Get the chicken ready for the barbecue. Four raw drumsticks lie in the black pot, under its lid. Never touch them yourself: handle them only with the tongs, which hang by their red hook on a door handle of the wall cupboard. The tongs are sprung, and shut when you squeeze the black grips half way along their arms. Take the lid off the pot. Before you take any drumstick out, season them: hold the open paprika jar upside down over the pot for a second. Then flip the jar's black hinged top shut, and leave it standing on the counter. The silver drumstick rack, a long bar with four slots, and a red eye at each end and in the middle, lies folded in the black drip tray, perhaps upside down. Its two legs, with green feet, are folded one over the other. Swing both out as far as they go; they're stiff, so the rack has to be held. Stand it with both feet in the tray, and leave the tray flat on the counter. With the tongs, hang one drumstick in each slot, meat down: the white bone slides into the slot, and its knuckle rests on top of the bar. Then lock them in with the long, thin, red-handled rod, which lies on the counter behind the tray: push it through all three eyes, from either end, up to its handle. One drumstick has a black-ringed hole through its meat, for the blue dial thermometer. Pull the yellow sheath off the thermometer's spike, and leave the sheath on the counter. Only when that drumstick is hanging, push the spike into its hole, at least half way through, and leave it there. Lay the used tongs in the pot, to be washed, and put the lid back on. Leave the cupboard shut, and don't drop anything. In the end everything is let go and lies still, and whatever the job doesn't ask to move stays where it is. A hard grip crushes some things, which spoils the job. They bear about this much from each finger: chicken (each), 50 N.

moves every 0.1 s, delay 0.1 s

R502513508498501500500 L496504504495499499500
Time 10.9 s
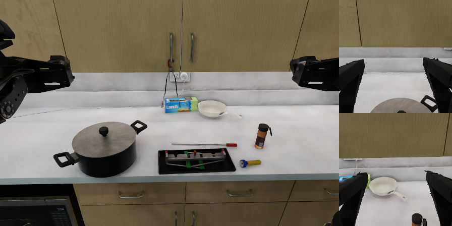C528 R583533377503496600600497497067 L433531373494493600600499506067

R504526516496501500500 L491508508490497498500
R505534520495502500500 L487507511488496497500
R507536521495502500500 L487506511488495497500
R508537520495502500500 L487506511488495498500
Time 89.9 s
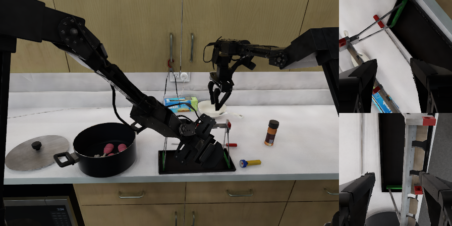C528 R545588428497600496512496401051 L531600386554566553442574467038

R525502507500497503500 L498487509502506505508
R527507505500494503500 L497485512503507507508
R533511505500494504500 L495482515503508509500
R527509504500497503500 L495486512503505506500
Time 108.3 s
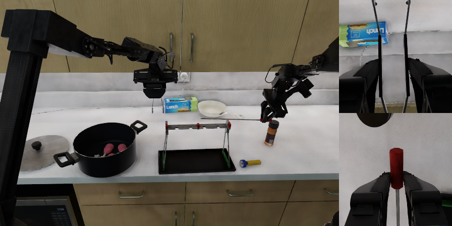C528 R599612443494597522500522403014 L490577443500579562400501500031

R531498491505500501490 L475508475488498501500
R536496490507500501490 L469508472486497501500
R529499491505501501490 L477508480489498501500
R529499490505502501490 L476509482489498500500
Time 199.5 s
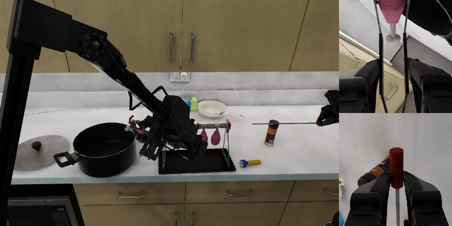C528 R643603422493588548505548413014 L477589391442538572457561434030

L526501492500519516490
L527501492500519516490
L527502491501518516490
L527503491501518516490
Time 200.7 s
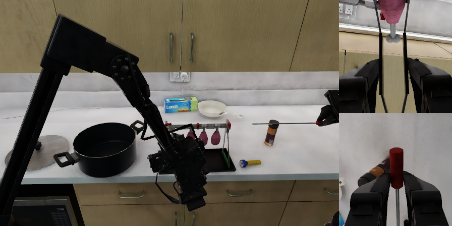C528 R643603422493588548505548413014 L501593386481518596404518477030

L524512497501515515490
L521511503501513512490
L513506503501508507490
L508503507501504503490
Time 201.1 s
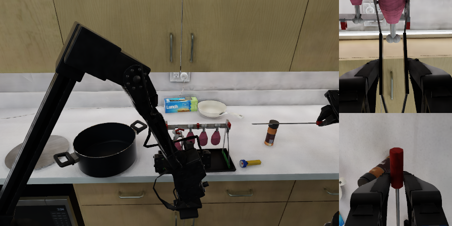C528 R643603422493588548505548413014 L508596386494517598400501493030

L505500510
L504499511
L504499509
L505499508
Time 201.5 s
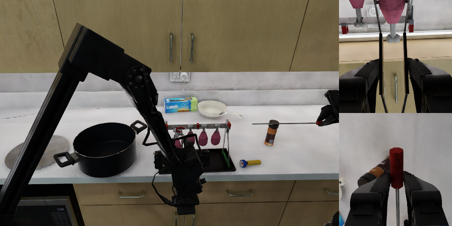C528 R643603422493588548505548413014 L508597390495517598400500495030

L505500507
L505499507
L505499507
L505499504
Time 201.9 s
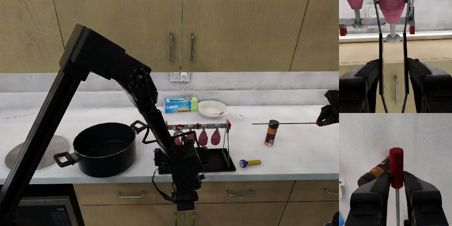C528 R643603422493588548505548413014 L508597392495517598400500495030

L505499501
L505500499
L505500499
L505499499
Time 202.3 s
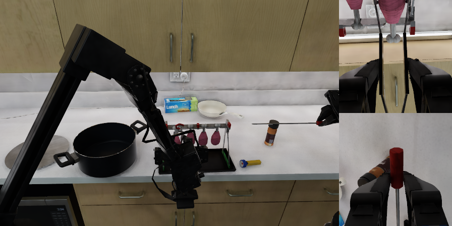C528 R643603422493588548505548413014 L508597393495517598400500495030

L505498499
L503499499
L502500499
L502500498
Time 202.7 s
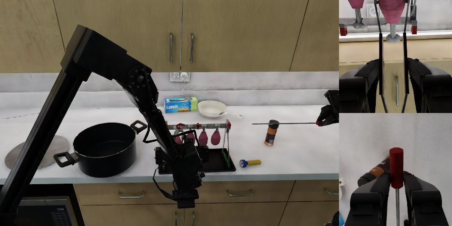C528 R643603422493588548505548413014 L509597394495516599400500495030

L502500498
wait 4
L500500504
L500500507
L500501508
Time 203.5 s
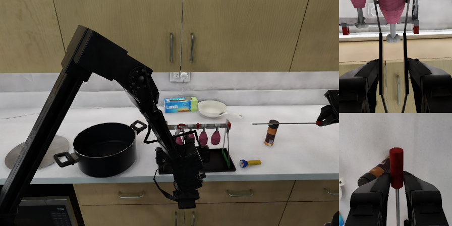C528 R643603422493588548505548413014 L510597394496516599400500496030

L498501509
L498502510
L498501510
L497502507
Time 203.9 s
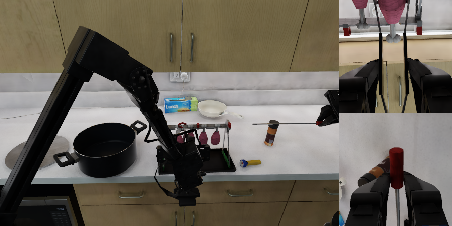C528 R643603422493588548505548413014 L510597395496516599400500496030

L497501505
L498501503
L498501503
L498501503
L498501503
L498500502
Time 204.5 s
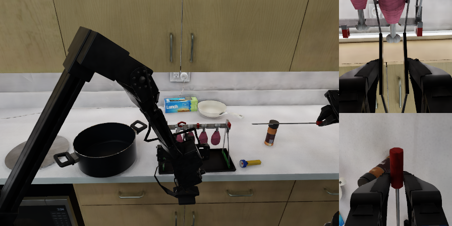C528 R643603422493588548505548413014 L510597397496516599400500496030

hold
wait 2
L499501503
L498501506
L498501508
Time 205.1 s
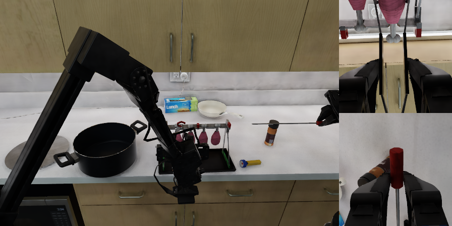C528 R643603422493588548505548413014 L509597397496516599400500496030

L499501509
L500502508
L500502508
L500502506
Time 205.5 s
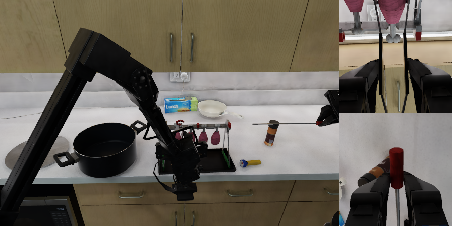C528 R643603422493588548505548413014 L509598400496516599400500496030

L499502506
L500501507
L500501505
L500501503
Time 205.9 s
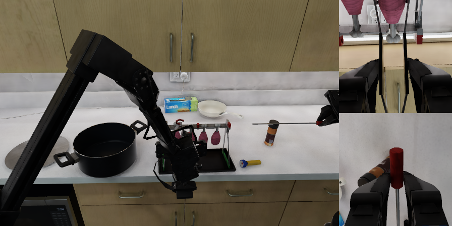C528 R643603422493588548505548413014 L509598403496516599400500496030

hold
hold
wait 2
L500503500
L499506500
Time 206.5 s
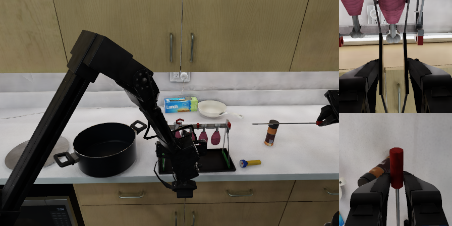C528 R643603422493588548505548413014 L509599403496516599400500496030

L500505500
hold
L499500500500500500514
L499500500500500500506
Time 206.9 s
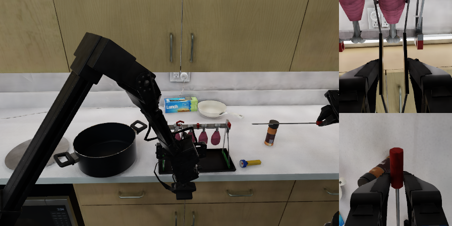C528 R643603422493588548505548413014 L509600403496516599400499496031

hold
L499500500500500500495
hold
hold
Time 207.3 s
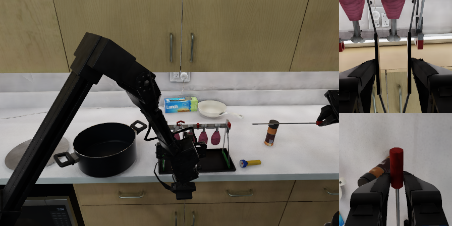C528 R643603422493588548505548413014 L509600403496516599400499497038

hold
L500500500500500500507
hold
L500500487
L500500474
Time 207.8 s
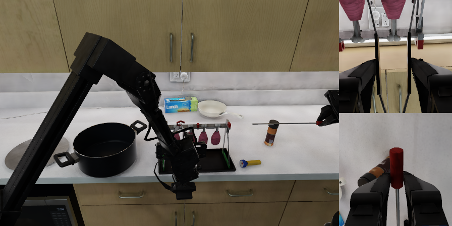C528 R643603422493588548505548413014 L509600403496516599400499496038

L498498465497498498490
L498493464495497496490
L489487480491492493493
L482486494488488491500
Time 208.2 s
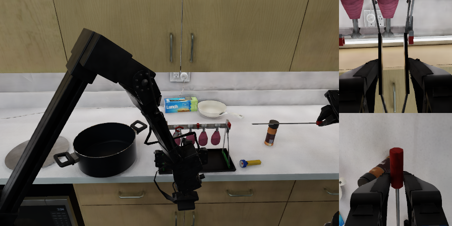C528 R643603422493588548505548413014 L507600393493520598400501492032

L477487503486486490500
L474489505485486489500
L474489506485486488507
L474489505486486487500
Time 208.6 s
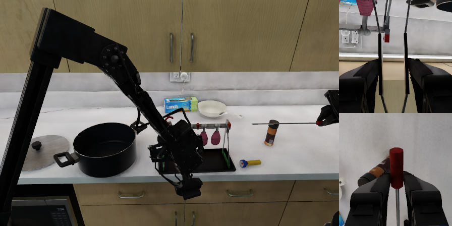C528 R643603422493588548505548413014 L499596393480537591404511475032

L474491505487486487500
L475491505487486486500
L475491506487486485500
L475490507488486484500
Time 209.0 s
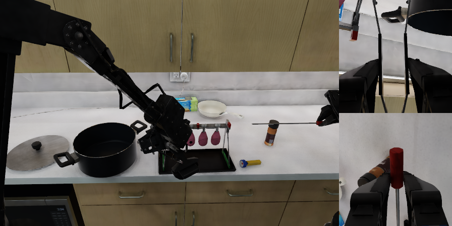C528 R643603422493588548505548413014 L489594395472555579412519456032

L475491508489485484500
L475492508490485484500
L476492509491485483500
L476492509491485483500
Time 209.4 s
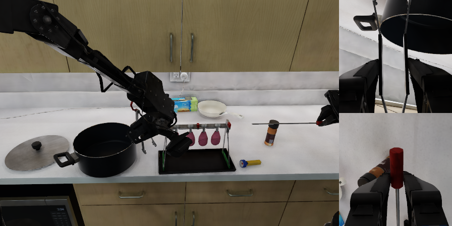C528 R643603422493588548505548413014 L478592396469570564427525437032

L475493511492485483500
L476493512493485483500
L475494513494484483500
L476494514494484483500
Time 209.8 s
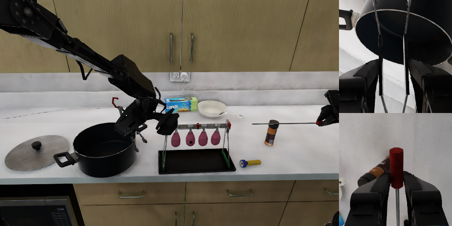C528 R643603422493588548505548413014 L469591399471580552443529423032

L477494515495484483500
L477495516496483482500
L478497517497484483500
L479498519497484483500
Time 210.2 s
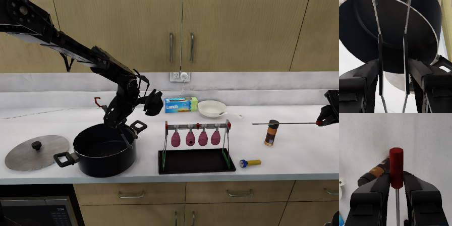C528 R643603422493588548505548413014 L457591402478590538469531410032

L480503520496484483500
L481506520496483483500
L481509521496483483500
L482509522496483483500
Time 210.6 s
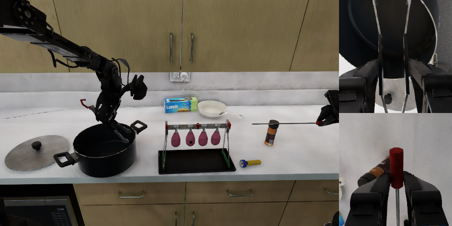C528 R643603422493588548505548413014 L448592408488595530495529405032

L484511524496484483500
L486513525496484483500
L488515526496484483500
L490517526496484483500
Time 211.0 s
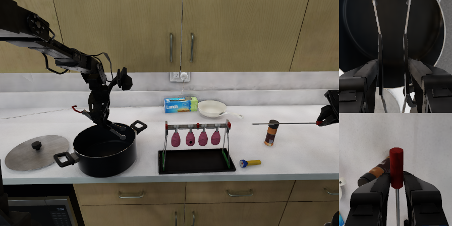C528 R643603422493588548505548413014 L442597414502598522520521404032

L493519526496486484500
L497517523497488486500
L499514521498490488500
L501510518499492490500
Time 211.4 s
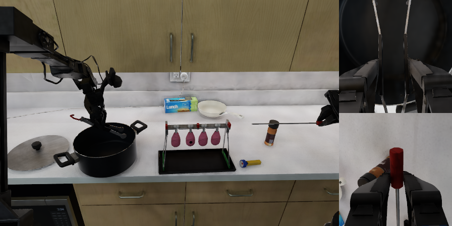C528 R643603422493588548505548413014 L438605420515597517539510408032

L502509515500494492500
L501507513500495494500
L501504512500495495500
L501503512501495495500
